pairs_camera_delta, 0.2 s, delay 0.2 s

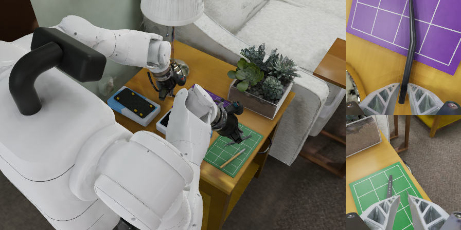R 219 62 1228, 58 29 76, 41 70 -58, 18. L -9 -87 1463, 20 42 89, -25 89 -37, 9. Camera 1089, 0 -64 -77

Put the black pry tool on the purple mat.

R: position x=+0 y=+0 z=+0 grip=+1 | L: position x=+37 y=+8 z=-22 rotation rx=+2.1 ry=+1.3 rz=-1.0 grip=-9
